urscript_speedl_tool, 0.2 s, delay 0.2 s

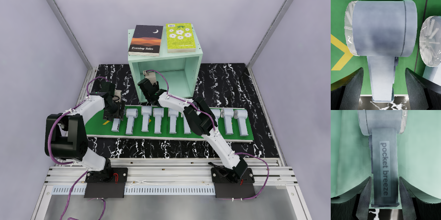R -94 807 606, -10 56 82, 99 -3 14, 38. L -285 795 410, 1 96 28, 100 0 -6, 58. Camera 853, -1 86 51, 100 1 0

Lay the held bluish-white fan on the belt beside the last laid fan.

speedl(in_tool([-0.002, 0.012, -0.161, 0.03, -0.20, 0.05]), a=5) # right
rq_move(255) # right
speedl(in_tool([0.044, 0.019, -0.060, -0.28, 0.12, -0.36]), a=5) # left
rq_move(70) # left
